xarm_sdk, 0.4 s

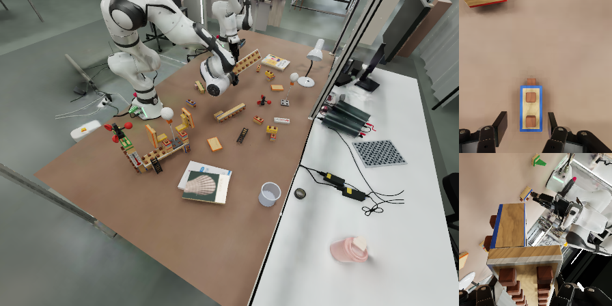R 411 -139 241, -13 97 -18, -65 6 76, 64. L 227 287 54, 24 0 -97, 3 -100 1, 54. Camera 865 -1173 860, -23 55 -80, 89 46 6
right.set_servo_cartesian([411.0, -139.4, 240.9, 103.5, 38.4, -163.8])
right.set_gripper_position(612)
left.set_servo_cartesian([227.4, 286.6, 53.8, 179.4, -13.7, 1.7])
left.set_gripper_position(521)

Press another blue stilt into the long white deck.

right.set_servo_cartesian([415.0, -136.8, 239.8, 102.4, 37.7, -164.3])
right.set_gripper_position(225)
left.set_servo_cartesian([242.2, 282.3, 24.9, 180.1, -14.5, 1.7])
left.set_gripper_position(519)
